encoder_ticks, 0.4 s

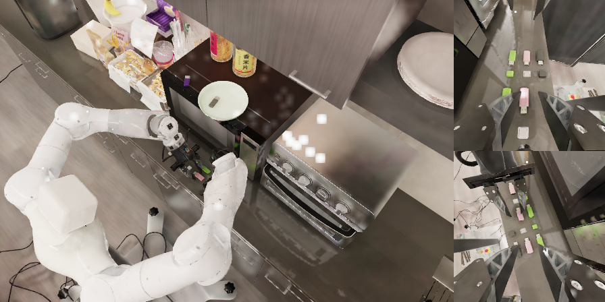R joints 39 -61 -54 -88 84 27 42, 488 -94 121, 12 35 -93, 96 -28 2, 32. L joints 4 -51 9 -82 -51 25 -49, 473 12 40, 2 -61 -79, -100 -3 0, 32. Camera 123 -486 1242, 37 35 -86, 69 -72 0
2490,1357,1434,1052,3000,2357,2522,32,2096,1462,2156,1119,1471,2333,1490,32

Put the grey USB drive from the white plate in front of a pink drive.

2552,1346,1477,1023,3099,2469,2458,33,2082,1499,2162,1093,1481,2336,1475,33
